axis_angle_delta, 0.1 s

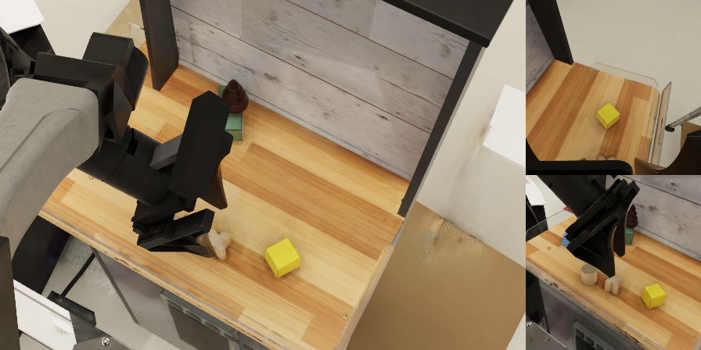R 306 -4 74, 21 -74 -64, -94 -32 7, 54. Camera 82 -197 841, 36 21 -91, 50 -87 0

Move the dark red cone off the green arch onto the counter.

position: 1.5 1.1 5.7; rotation: -0.01 0.05 1.00 19.2; gripper: 5.3
